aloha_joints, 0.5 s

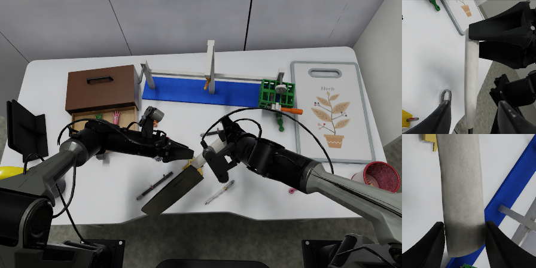R joints 49 88 -55 -27 32 -58, 280 -43 159, 46 29 -84, 67 50 54, 36. L joints -9 93 -45 -75 65 71, 246 64 174, -4 -91 -42, -51 -34 79, 43. Camera 3 -5 844, 40 4 -92, 0 -100 -4
[-0.164, 1.627, -0.792, -1.310, 1.134, 1.248, 0.43, 0.858, 1.537, -0.962, -0.472, 0.556, -1.016, 0.36]

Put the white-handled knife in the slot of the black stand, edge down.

[-0.286, 1.724, -0.765, -1.488, 1.061, 1.368, 0.42, 0.857, 1.549, -0.960, -0.466, 0.521, -1.002, 0.00]
